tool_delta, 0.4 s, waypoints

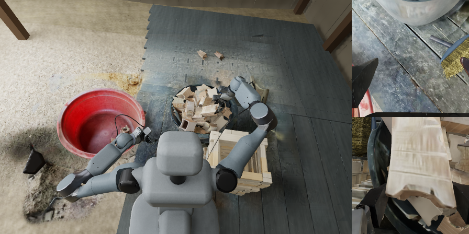R 313 1203 766, -32 95 -5, 0 5 100, 68. L -137 1264 583, 49 73 48, 67 3 -74, 97. Camera 1618, 2 86 50, 100 -2 0

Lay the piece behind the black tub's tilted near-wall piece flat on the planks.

R636455538503518502467 L581472483471486530499
